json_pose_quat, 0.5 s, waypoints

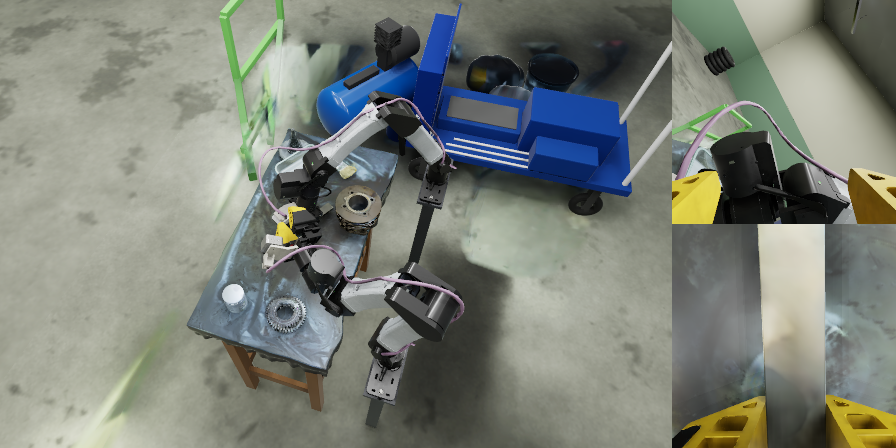R 350 5 20, 15 25 -96, 85 -53 0, 26. L 318 143 260, 70 -69 18, -40 -17 90, 65. Camera 9 727 1187, 17 -54 -82, -95 -30 0
{"right": {"position": [0.350, 0.005, 0.020], "rotation": [0.073, -0.864, -0.481, -0.126], "gripper": 0.026}, "left": {"position": [0.318, 0.143, 0.260], "rotation": [0.634, 0.629, 0.122, 0.433], "gripper": 0.065}}

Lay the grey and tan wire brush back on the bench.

{"right": {"position": [0.353, 0.003, 0.016], "rotation": [0.068, -0.872, -0.470, -0.123], "gripper": 0.000}, "left": {"rotation": [0.634, 0.629, 0.119, 0.434], "gripper": 0.066}}
